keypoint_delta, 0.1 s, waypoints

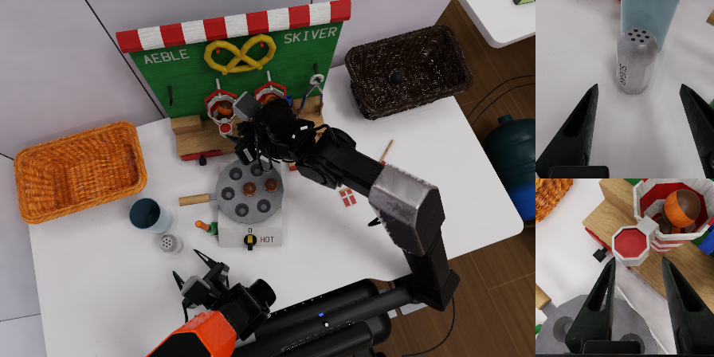R -69 681 297, -72 53 45, 59 13 79, 34. L -182 785 18, -71 25 65, 67 -4 74, 63. Camera 845, 0 96 27, 100 0 0

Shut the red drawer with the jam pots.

R540502457535518544548513520 L500500500503499504497500497
